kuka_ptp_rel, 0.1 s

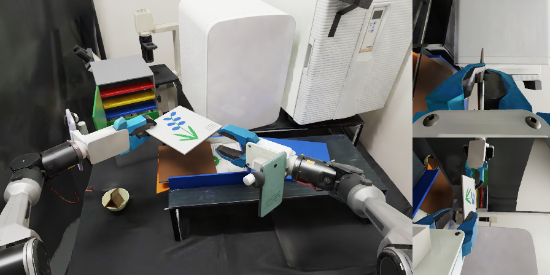R joints -6 67 -36 -80 -62 111, 362 -76 284, 64 76 -4, 3 3 100, 44. L joints 17 92 -71 91 -62 -29, 454 102 283, 65 -76 -5, 1 -6 100, 5. Camera -219 32 744, 79 -9 -61, -12 -99 -1

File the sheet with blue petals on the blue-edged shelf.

R: PTP_REL {A1 0.06, A2 -0.02, A3 -0.03, A4 0.01, A5 0.07, A6 0.03}
L: PTP_REL {A1 0.13, A2 0.19, A3 -0.04, A4 -0.35, A5 -0.24, A6 0.47}
L: GRIP(0.0)
